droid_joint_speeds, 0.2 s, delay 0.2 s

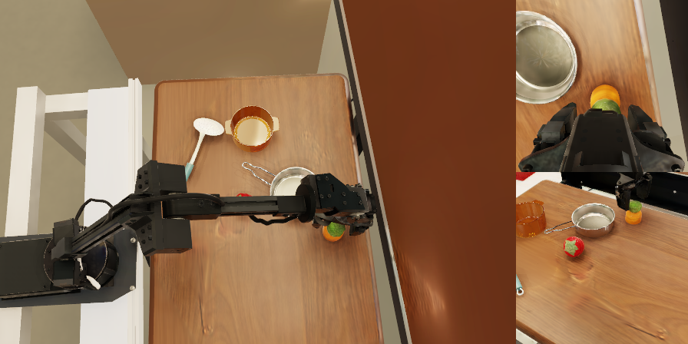R joints 2 39 -19 4 72 -73, 424 19 59, -1 1 -100, 95 -30 -1, 55. Camera 277 -122 829, 3 30 -95, 100 -10 0

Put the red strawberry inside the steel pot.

[0.14, -0.62, 0.96, 0.00, -0.36, -1.60, 0.00]
